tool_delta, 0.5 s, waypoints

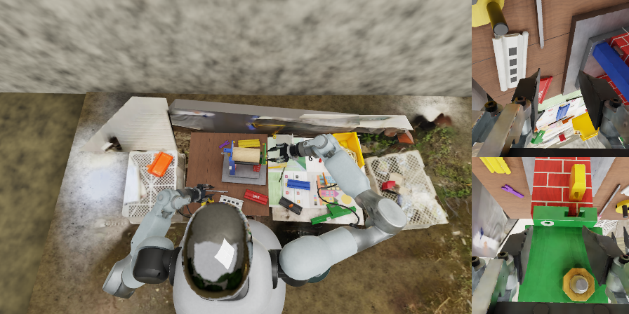R 157 1135 401, -73 67 8, -10 2 -100, 45. L -120 1225 239, 56 78 28, 8 -39 92, 34. Camera 1337, 0 94 33, 100 0 0

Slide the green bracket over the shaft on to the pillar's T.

R503511505498501500498 L500500500500499500501
